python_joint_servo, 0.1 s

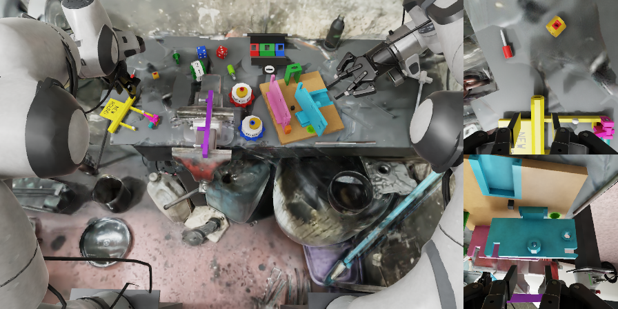R joints -13 48 -4 -76 42 83 37, 607 -292 144, -33 75 -58, -91 -41 -2, 37. L joints -8 34 11 -106 -9 139 30, 645 331 61, 0 -1 -100, -38 -92 0, 41. Camera 72 -2 922, 39 0 -92, 2 -100 1
right.servo_j([-0.229, 0.842, -0.071, -1.324, 0.730, 1.442, 0.645])
right.gripper.move(0.037)
left.servo_j([-0.131, 0.597, 0.185, -1.843, -0.163, 2.421, 0.521])
left.gripper.move(0.041)

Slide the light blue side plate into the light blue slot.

right.servo_j([-0.231, 0.850, -0.070, -1.307, 0.728, 1.430, 0.655])
